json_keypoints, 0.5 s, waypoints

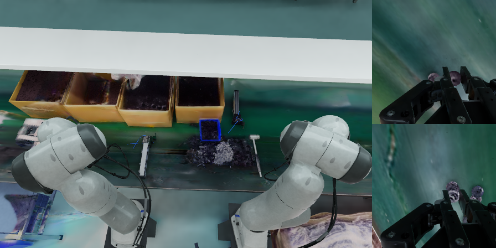R 308 -574 42, 0 0 -100, 97 -26 0, 18. L 277 525 45, -1 -2 -100, -77 64 0, 20. Camera -99 29 1182, 48 1 -88, 4 -100 1
{"right": {"points": [308.4, -574.3, 161.6, 289.5, -569.5, 41.6, 326.7, -579.4, 41.6]}, "left": {"points": [277.6, 527.1, 164.6, 261.2, 538.0, 44.6, 292.0, 512.5, 44.7]}}

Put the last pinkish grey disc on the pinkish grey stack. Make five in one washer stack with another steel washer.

{"right": {"points": [312.4, -572.1, 162.6, 302.2, -569.8, 42.6, 321.8, -575.0, 42.6]}, "left": {"points": [346.2, 551.5, 170.6, 306.9, 534.3, 58.1, 317.2, 516.7, 59.1]}}
